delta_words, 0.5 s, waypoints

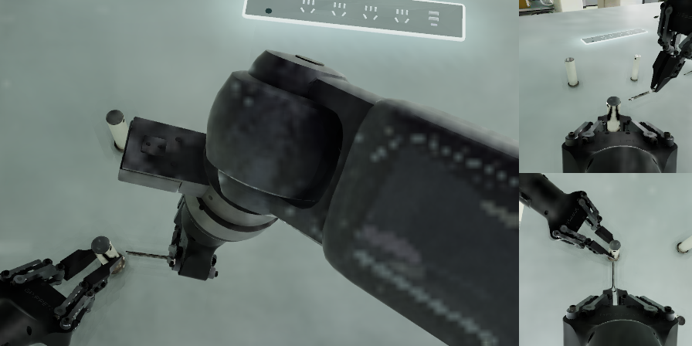R -86 639 205, -34 94 4, 12 0 99, 7. L -162 675 216, 49 54 68, 81 -1 -58, 19. Camera 706, 0 91 42, 100 0 0

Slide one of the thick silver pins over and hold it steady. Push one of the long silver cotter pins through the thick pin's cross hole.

R left 7 up 3 away 4 tipaway 0 close 7 L left 2 down 2 tipaway 0 close 19
